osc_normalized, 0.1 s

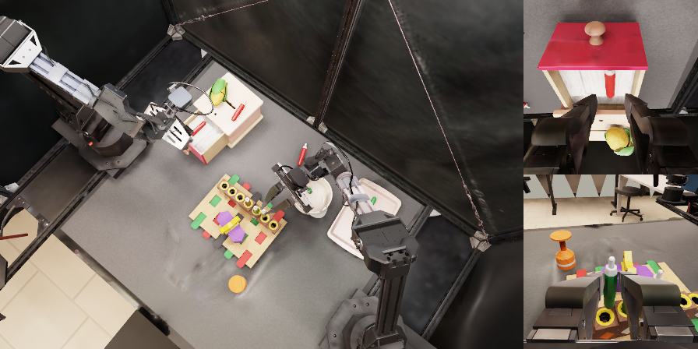R 96 -56 128, -92 27 -28, 27 96 4, 13. L 142 266 131, 51 -6 -86, 11 99 -1, 29. Camera -63 -174 1107, 22 18 -96, 61 -79 -1

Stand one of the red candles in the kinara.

[0.000, 0.001, 0.003, -0.004, 0.001, 0.002, 1.00, 0.000, 0.000, 0.000, 0.000, 0.000, 0.000, 0.04]
